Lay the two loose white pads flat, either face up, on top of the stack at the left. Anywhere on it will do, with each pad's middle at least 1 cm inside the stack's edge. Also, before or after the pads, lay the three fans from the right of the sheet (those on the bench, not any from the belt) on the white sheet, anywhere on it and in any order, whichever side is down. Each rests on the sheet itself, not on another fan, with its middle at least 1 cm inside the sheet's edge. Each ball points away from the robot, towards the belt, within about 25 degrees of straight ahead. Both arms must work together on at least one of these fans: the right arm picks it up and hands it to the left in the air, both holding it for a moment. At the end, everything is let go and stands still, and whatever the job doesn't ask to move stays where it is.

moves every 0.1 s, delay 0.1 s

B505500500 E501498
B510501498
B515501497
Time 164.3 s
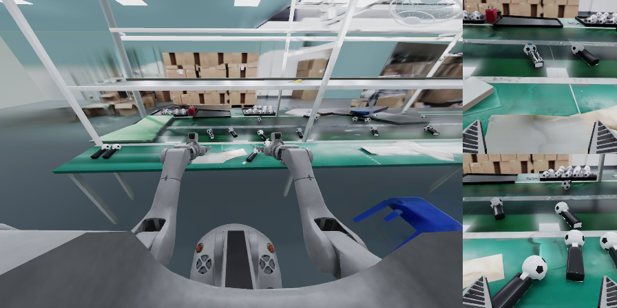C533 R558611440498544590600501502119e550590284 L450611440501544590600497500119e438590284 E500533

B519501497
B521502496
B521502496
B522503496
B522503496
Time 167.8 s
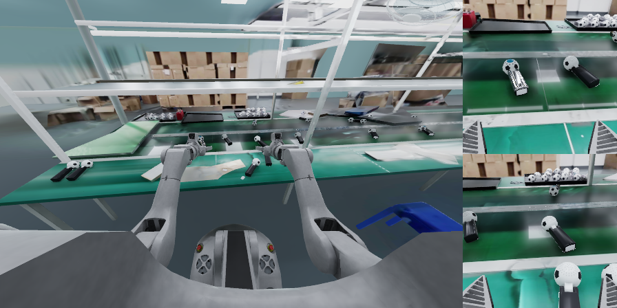C533 R560611442497544590600501503119e554589284 L453610440500544590600497501119e442589284 E500533

B522503496
B522503496
B522503496
B522503496
B521503495
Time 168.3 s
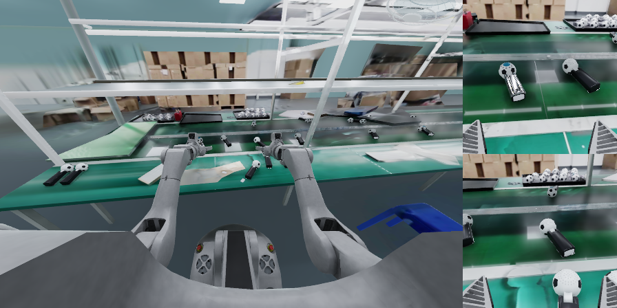C533 R557610439498544590600501501119e548588282 L449610439502544590600497500119e436588283 E500533

B521503495
B521503495
B522503496
B522503496
B522503496
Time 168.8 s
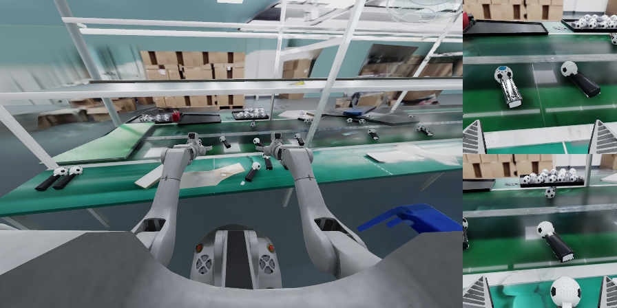C534 R557611441498544590600501502119e550590284 L449611441501544590600497500119e438590284 E500533

B522503496
B522503495
B522503495
B522503495
B522503496
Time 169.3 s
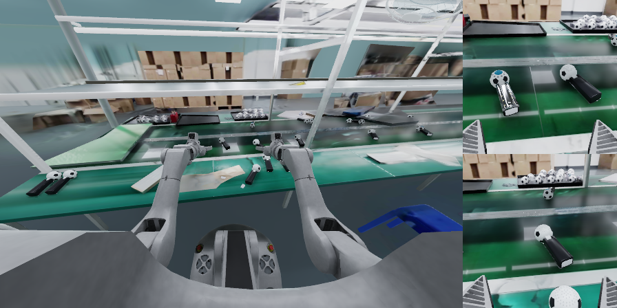C533 R557611440498544590600501501119e549590283 L450611440501544590600497500119e438590284 E500533

B522503496
B522503496
B522503496
B522503495
B522502495
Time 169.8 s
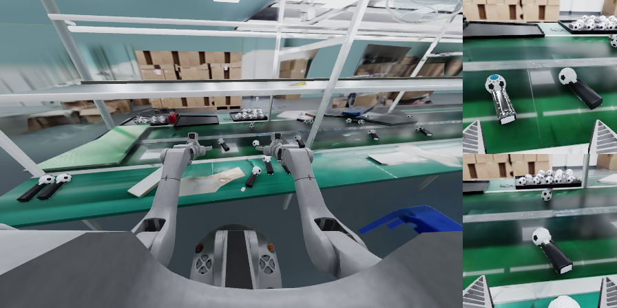C534 R558613439498544590600501502119e551591282 L451613439501544590600497500119e439592282 E500533

B522502495
B522502496
B522502496
B522502496
B522502496
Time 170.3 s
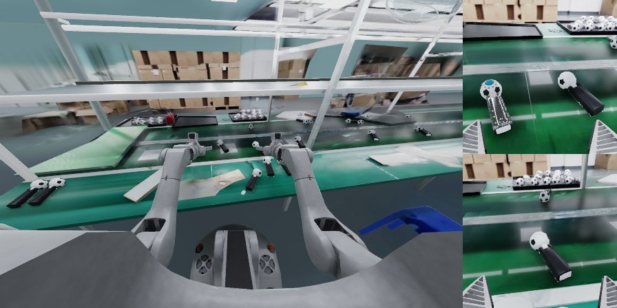C533 R559612440498544590600501502119e552590283 L451612439501544590600497500119e440591283 E500533

B522502495
B522501495
B522501496
B522501496
B522501496
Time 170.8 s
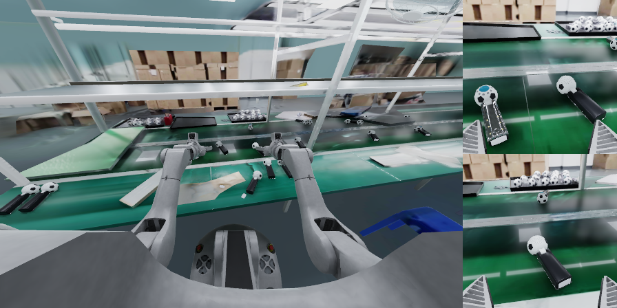C534 R554615440496544590600501503119e549593282 L447615437500544590600497502119e437594281 E500533

B522501495
B522500495
B522500496
B522500496
B522500496
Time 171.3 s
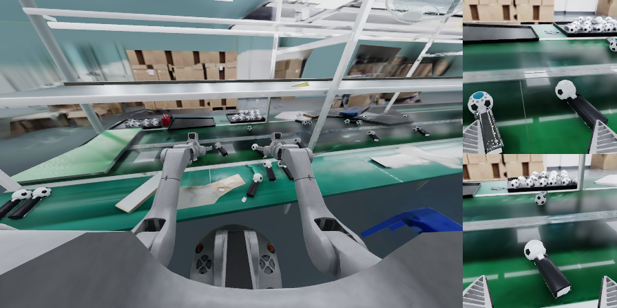C534 R559614439497544590600501503119e553592282 L452614438500544590600497501119e441593281 E500533

B522501495
B522501495
B522501495
B522500496
B522500496
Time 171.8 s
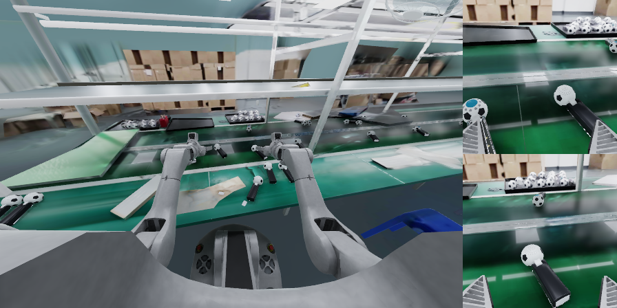C534 R560612440497544590600501503119e554591283 L452612439500544590600497501119e442591282 E500533

B522500496
B522500496
B517500497
B513500498
B508499499
